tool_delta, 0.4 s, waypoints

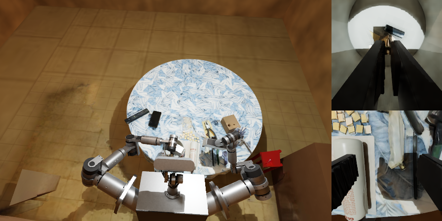R 305 1237 424, -10 97 22, 98 14 -17, 71. L 44 1283 388, 1 100 -2, 84 -2 -54, 7. Camera 1351, -1 86 51, 100 1 0

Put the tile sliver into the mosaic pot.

R501498499500499499499 L501500479500500504515
